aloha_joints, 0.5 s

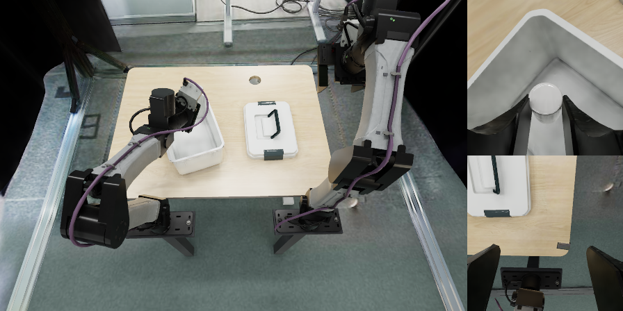R joints -11 86 110 -86 -6 -10, 281 -275 307, 47 1 -88, 0 -100 -1, 87. L joints -12 66 32 4 10 19, 333 139 128, 80 -35 -49, -50 -85 -20, 30. Camera -199 8 838, 47 -1 -88, -2 -100 0
[-0.211, 1.154, 0.563, 0.068, 0.179, 0.329, 0.34, -0.197, 1.506, 1.914, -1.502, -0.101, -0.172, 1.00]

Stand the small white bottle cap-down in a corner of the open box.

[-0.191, 1.317, 0.442, 0.577, 0.226, 0.135, 0.22, -0.197, 1.506, 1.914, -1.502, -0.101, -0.172, 1.00]
